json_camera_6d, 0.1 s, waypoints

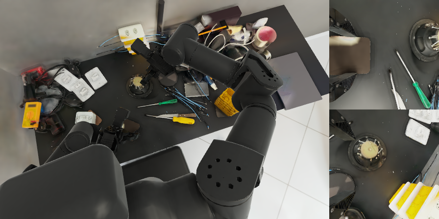R -73 -180 848, -31 2 95, 56 -80 21, 108. L -180 96 867, 14 -9 99, 93 36 -10, 85. Camera 887, 0 -25 -97
{"right": {"position": [-0.073, -0.180, 0.848], "rotation": [-0.765, -0.599, -0.238, 0.562, -0.801, 0.207], "gripper": 0.108}, "left": {"position": [-0.180, 0.096, 0.867], "rotation": [0.349, -0.928, -0.130, 0.927, 0.363, -0.097], "gripper": 0.085}}

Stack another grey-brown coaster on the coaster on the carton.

{"right": {"position": [-0.073, -0.180, 0.848], "rotation": [-0.771, -0.592, -0.234, 0.555, -0.805, 0.209], "gripper": 0.108}, "left": {"position": [-0.181, 0.080, 0.805], "rotation": [0.325, -0.914, -0.245, 0.930, 0.355, -0.091], "gripper": 0.075}}
